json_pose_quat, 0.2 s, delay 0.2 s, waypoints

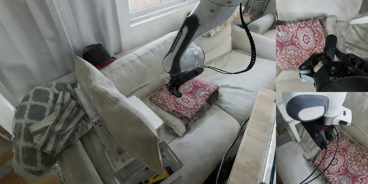R 530 -82 287, -3 2 -100, 26 96 1, 37. Camera 253 535 925, 49 -52 -69, -77 -64 -6
{"arm": {"position": [0.530, -0.082, 0.287], "rotation": [0.014, -0.132, -0.991, -0.006], "gripper": 0.037}}

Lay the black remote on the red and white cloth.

{"arm": {"position": [0.542, -0.142, 0.267], "rotation": [-0.002, -0.126, -0.992, -0.029], "gripper": 0.000}}
